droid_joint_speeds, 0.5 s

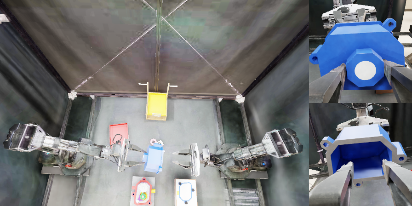R joints 12 -14 67 15 -65 -3, -26 -90 260, 4 98 20, 99 -2 -13, 32. L joints -2 -17 60 3 -41 -6, -27 60 256, -10 -99 -2, -99 10 7, 42. Camera -167 16 1135, 44 0 -90, 2 -100 1

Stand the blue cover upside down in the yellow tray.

[-0.01, 0.00, 0.00, -0.01, 0.00, 0.01, 0.57, 0.26, 0.60, 0.02, 0.07, -1.17, 0.11, 0.62]
